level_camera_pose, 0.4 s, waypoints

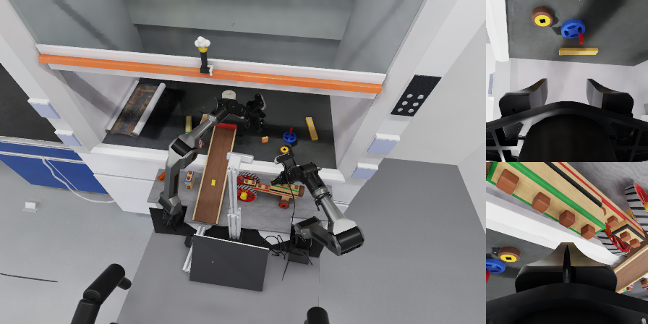R 178 980 614, -24 87 44, -90 -3 -44, 0. L 106 888 864, 72 64 26, -25 -10 96, 52. Camera 1108, 1 82 58, 100 -1 0
R544745404476587544410497456000 L526722466572564526475490596052

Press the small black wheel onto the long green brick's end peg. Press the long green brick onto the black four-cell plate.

R545746403477588542410497456000 L526722466572564526475490596053
